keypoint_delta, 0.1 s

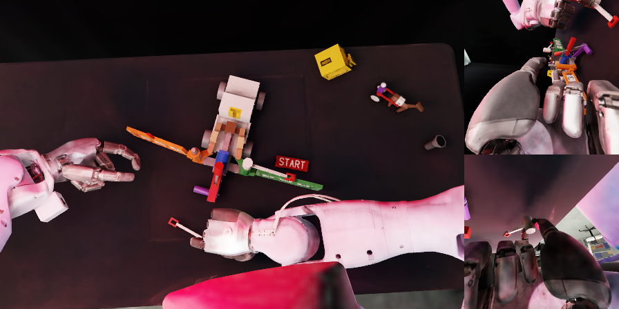R -43 888 -12, -26 96 -5, 85 21 -48, 16, tips -49 -76 197, -45 -100 197, -28 -75 101, -8 -76 93, 11 -84 84. L -193 777 127, 94 15 -32, 8 80 60, 27, tips -48 77 195, -47 114 194, -28 79 97, -7 80 91, 12 87 82. Camera 946, 0 98 20, 100 0 0

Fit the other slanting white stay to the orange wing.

R497492506517504491489497506 L501497503497502496498510500t500500500i500500500m500500500r500500500
